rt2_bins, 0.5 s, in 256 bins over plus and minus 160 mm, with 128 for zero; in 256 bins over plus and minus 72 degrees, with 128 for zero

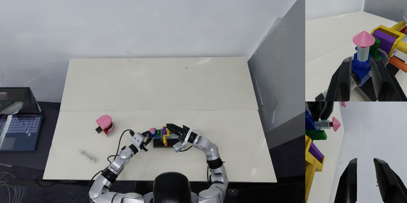R 329 -13 216, 50 86 -7, 0 9 100, 22. L 321 74 129, 68 -71 -20, -71 -70 8, 23. Camera -9 57 1138, 45 0 -89, -2 -100 -1

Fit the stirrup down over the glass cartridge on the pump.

0 128 128 128 128 128 128 189 97 171 121 130 135 156 184
